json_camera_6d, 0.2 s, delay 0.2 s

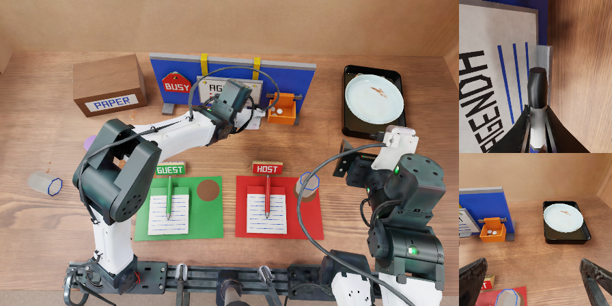R 284 -7 601, 15 -61 78, 99 16 -6, 94. L -5 -128 850, 6 -34 94, -9 93 34, 15. Camera 799, 1 -45 -89
{"right": {"position": [0.284, -0.007, 0.601], "rotation": [0.089, -0.773, -0.628, 0.985, 0.162, -0.059], "gripper": 0.094}, "left": {"position": [-0.005, -0.128, 0.850], "rotation": [0.994, 0.102, -0.027, -0.087, 0.935, 0.344], "gripper": 0.015}}

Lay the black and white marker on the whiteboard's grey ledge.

{"right": {"position": [0.284, -0.007, 0.601], "rotation": [0.089, -0.773, -0.628, 0.985, 0.161, -0.059], "gripper": 0.095}, "left": {"position": [-0.002, -0.136, 0.865], "rotation": [0.995, 0.095, -0.026, -0.080, 0.936, 0.341], "gripper": 0.000}}
